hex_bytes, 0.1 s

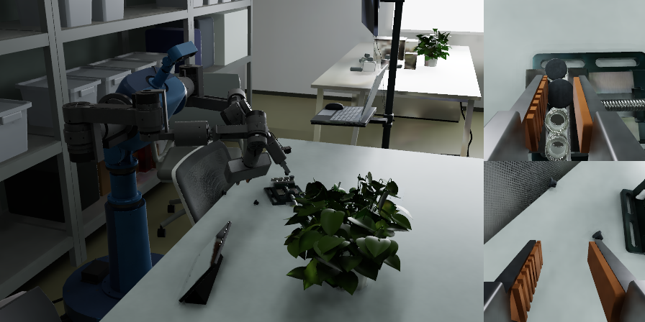R 2 674 1652, -14 69 71, 95 -11 30, 28. L 167 714 1863, 52 85 8, 16 0 -99, 16. Camera 805, 0 34 94, 100 0 0

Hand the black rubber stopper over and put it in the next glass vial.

8008008008008008009647FE7F07FD8058017F6CE4
